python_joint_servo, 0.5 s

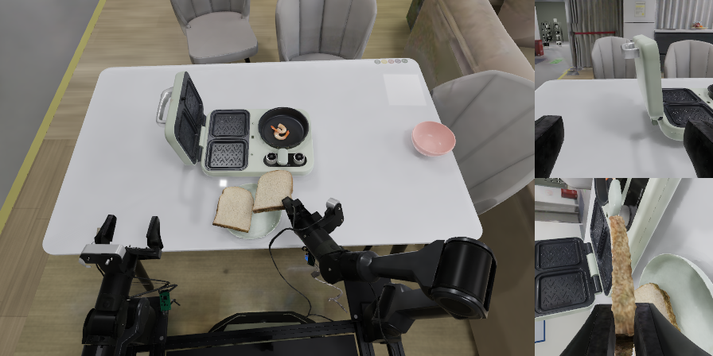R joints 62 79 -17 46 -45 59, 252 -78 133, 83 43 -36, -27 -26 -93, 9. L joints -1 -1 3 6 3 -5, 184 286 198, 100 -4 -1, -4 -100 -3, 83. Camera -109 -33 884, 51 1 -86, -1 -100 -2
right.servo_j([1.084, 1.376, -0.296, 0.811, -0.791, 1.027])
right.gripper.move(0.009)
left.servo_j([-0.009, -0.025, 0.056, 0.106, 0.050, -0.094])
left.gripper.move(0.083)

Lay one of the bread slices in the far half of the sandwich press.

right.servo_j([1.032, 1.379, -0.364, 0.730, -0.738, 1.041])
right.gripper.move(0.003)
